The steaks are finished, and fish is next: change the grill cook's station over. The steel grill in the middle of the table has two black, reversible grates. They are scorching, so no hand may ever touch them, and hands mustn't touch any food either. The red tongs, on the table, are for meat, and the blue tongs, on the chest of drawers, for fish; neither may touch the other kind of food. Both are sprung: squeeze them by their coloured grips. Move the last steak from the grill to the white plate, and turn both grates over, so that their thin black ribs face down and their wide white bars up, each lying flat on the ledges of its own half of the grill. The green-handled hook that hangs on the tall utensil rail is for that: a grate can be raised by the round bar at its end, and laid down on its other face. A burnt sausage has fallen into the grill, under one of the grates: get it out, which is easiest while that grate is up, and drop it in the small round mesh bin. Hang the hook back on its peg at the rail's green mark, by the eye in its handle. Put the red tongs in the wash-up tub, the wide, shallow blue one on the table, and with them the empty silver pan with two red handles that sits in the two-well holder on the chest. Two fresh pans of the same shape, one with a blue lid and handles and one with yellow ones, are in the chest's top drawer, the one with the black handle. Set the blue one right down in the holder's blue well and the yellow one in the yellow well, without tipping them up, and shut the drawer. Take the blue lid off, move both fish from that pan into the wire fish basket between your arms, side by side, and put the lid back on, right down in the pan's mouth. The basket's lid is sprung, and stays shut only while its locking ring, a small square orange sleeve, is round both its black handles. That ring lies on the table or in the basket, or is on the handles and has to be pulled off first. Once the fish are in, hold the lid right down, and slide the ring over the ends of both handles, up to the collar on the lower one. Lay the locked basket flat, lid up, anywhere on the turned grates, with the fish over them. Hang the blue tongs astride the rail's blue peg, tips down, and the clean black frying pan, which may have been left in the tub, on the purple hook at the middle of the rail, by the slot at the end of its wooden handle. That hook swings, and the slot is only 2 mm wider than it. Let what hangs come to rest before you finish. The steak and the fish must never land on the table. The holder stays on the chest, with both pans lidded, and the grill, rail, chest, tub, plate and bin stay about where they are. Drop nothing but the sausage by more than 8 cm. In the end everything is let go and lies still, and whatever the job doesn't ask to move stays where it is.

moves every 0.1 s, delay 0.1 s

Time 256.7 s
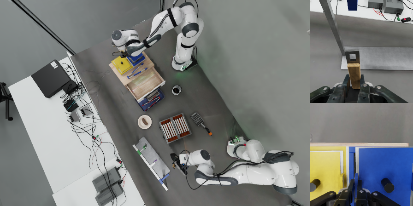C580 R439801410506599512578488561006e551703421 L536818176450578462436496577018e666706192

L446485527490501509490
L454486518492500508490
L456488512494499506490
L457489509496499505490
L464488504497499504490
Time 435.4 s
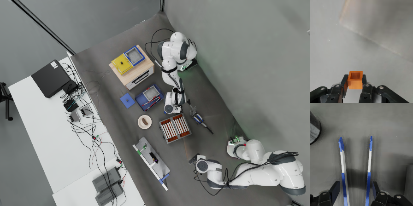C580 R545867303523596516556500417060e528723379 L600845164522594473578500563025e676704193

L506482554502497502490
L508481553502497502490
L509482552502498502490
L509483552502498501490
L509483553502498501490
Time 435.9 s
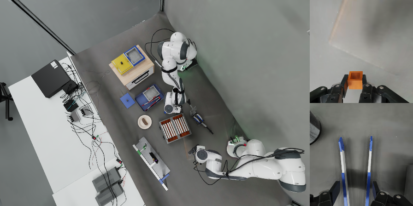C580 R545867303523596516556500417060e528723379 L600841182521594472577501564025e679703196

L508483552502498501490
R500492500 L507483552502498501490
R500484500 L506483552502497501490
R500477500 L507484551502497501490
R500471502500502500500 L507484551503498501490
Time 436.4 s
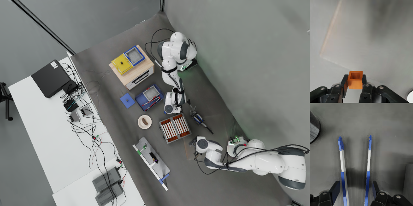C580 R545867302523596515556500417060e529723380 L600837201521594472576502564025e681703200

R499466505500504501500 L507484552503498501490
R499464507501506500500 L507485551503498501490
R498465509501510500500 L506485551502497500490
R497467509501514500500 L506485552502497500490
R497470510500516500500 L505487552502497500490
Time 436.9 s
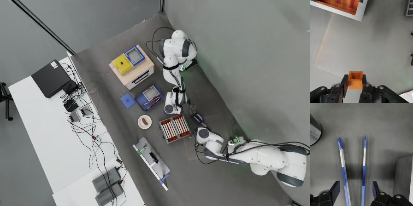C580 R543858299522597513550500413060e531719383 L601833218520594472576503565025e681703202

R497472512500518500500 L505489553503498499490
R497474513500519501500 L504491554503498498490
R497474514500519501500 L504493554503497498490
R497475513500519501500 L503493555503497498490
R496475512499520501500 L503494555503497497490
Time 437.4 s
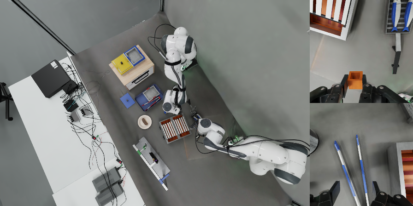C580 R541851299523597508530501405060e535715388 L602828236519594472575504566025e680703205

R496475511499520501500 L504493555503497497490
R494473510499523502500 L503496541503498497490
R493471510499525502500 L503498526503498497490
R492470510499527503500 L503500514503498497490
R491469510498528503500 L504501507503498497490
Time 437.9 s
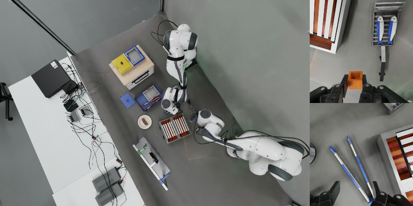C580 R538844298522597501502501400060e540711393 L601826248519594473575504566025e675704207

R490470511499529503500 L504500506502498497490
R489472511499529503500 L505500506502498498490
R488474511499529503500 L504500506503498498490
R487476510500529503500 L504500506503498498490
R486478510500529503460 L504500506503498498490
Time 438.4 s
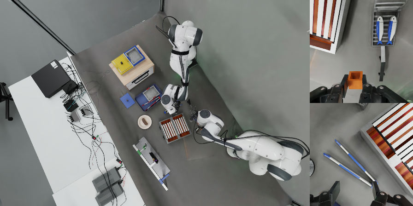C580 R533835297517598494468500405060e547708398 L601826248520594473575504566025e675705207

R486479510500529502460 L504500506503498498490
R486480509500529502460 L504500506503498498490
R486481509500529502460 L504500506503498498490
R486483509501529502476 L503500505502498498490
R485484509501529502484 L501500503
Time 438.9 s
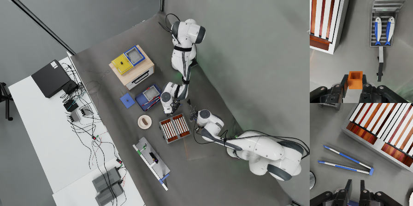C580 R528829296512599491437500423000e550706401 L602826249521594475574502567025e675705207

R484486508502528502500
R482486508502528502500
R480487507503528503500
R478487506504527503500
R478487505504527503500
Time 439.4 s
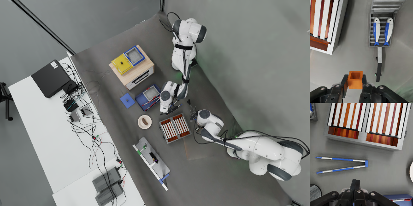C580 R523826296507599490413501451000e551706403 L602826250522594475574501568025e675705207

R479487505504527503500
R479488505505527502500
R480489504505527502500
R481490504505527501500
R481491502505527500500
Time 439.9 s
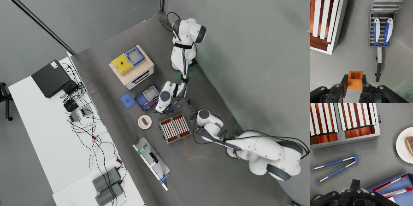C580 R516822296500600493401499484000e551706403 L602826250522594475573501568025e674705207

R482493502504526500500
R482494500504526499500
R483496500504526499500
R484496500504527499500
R485496500504527499500
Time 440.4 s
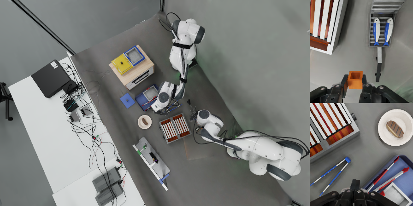C580 R511820295498600496402499520000e549706402 L602826250522594475573501568025e674705207

R486496500504527499500
R487496500503526499500
R488496500503526499500
R489496500503526499500
R490496500503526499500
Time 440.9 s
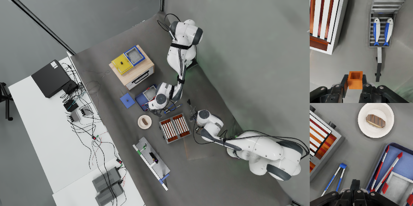C580 R506819295498600499415498553000e546707400 L602826250522594475573501568025e674705207

R491497500502526499500
R492497500502526499500
R493498500502527499500
R493497500502527499500
R493497500502526499500
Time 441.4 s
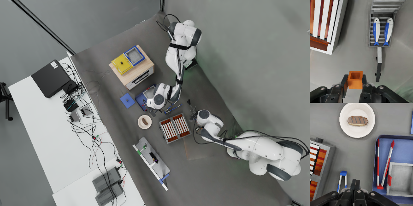C580 R503818294499600500439499579000e544708399 L602826250522594475574501568025e674705207

R493497500502526499500
R493497500502526500500
R493498500502527500500
R494498500502527499500
R494498500502526499500
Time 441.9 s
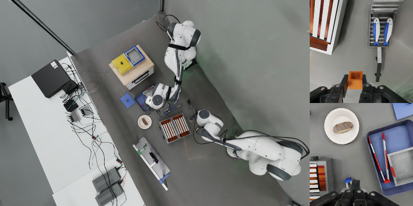C580 R501817294499600501471499596000e543708399 L602826250522594475574501568025e674705207

R493497500502526499500
R493497500502526499500
R494497500502526499500
R494497500502526499500
R496498501502518499500
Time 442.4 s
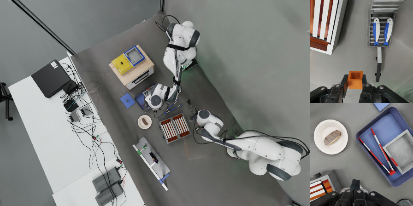C580 R499817293500600502506498600000e542709398 L602826250522594475574501568025e674705207

R497498501502510500500
R498499501501504500500
R499498501
R500498502
R500498502
